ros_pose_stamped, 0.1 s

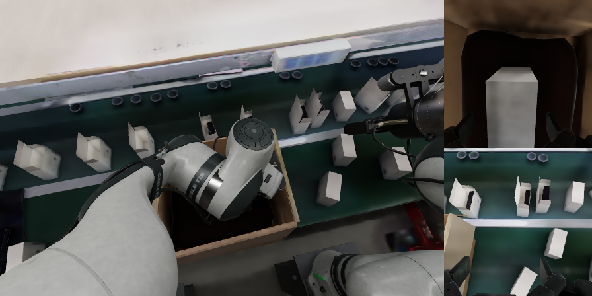R 344 -368 381, 45 0 -89, -2 -100 -1, 89. L 299 -45 196, 1 0 -100, -100 0 -1, 89. Camera 127 42 852, 44 -9 -89, -21 -98 0
right_pose: {position: {x: 0.3435, y: -0.3681, z: 0.3813}, orientation: {x: -0.973, y: 0.012, z: -0.230, w: 0.003}}
right_gripper: {position: 0.0892}
left_pose: {position: {x: 0.2986, y: -0.0447, z: 0.1963}, orientation: {x: -0.708, y: 0.706, z: -0.004, w: 0.003}}
left_gripper: {position: 0.0889}

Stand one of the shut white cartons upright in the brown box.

left_pose: {position: {x: 0.2976, y: -0.0433, z: 0.1962}, orientation: {x: -0.707, y: 0.706, z: -0.033, w: -0.032}}
left_gripper: {position: 0.0892}
